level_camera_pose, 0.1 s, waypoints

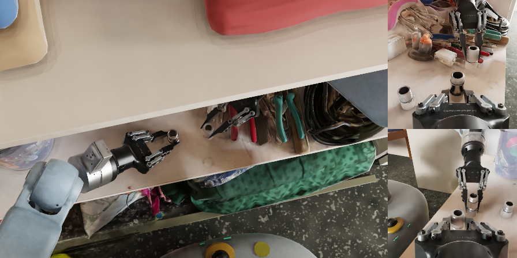R 31 942 274, -70 50 -52, -60 0 80, 26. L -47 977 264, 71 55 45, 54 0 -84, 27. Camera 1003, 0 96 28, 100 0 0
R508736318430550448440500580026 L488744316571555545554500416027

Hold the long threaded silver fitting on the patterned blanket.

R508736318430549448440500580000 L489746316571555544553500415000
